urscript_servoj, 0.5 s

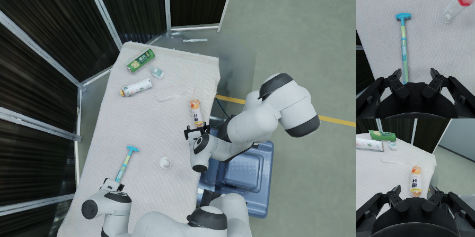R joints 14 -9 32 -162 -42 117 90, 267 -178 132, 19 -74 -64, -87 -43 24, 85. L joints 19 16 -13 -120 -3 134 60, 573 292 160, -1 -10 -100, -99 12 0, 85. Camera 304 94 1304, 6 -23 -97, -96 -28 0
servoj([0.2470, -0.1485, 0.5573, -2.8303, -0.7369, 2.0473, 1.5715]) # right
rq_move(0) # right
servoj([0.3240, 0.2707, -0.2297, -2.0909, -0.0483, 2.3365, 1.0423]) # left
rq_move(0) # left

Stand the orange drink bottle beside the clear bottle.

servoj([0.2001, -0.0442, 0.5356, -2.8424, -0.8537, 2.0966, 1.6822]) # right
rq_move(1) # right
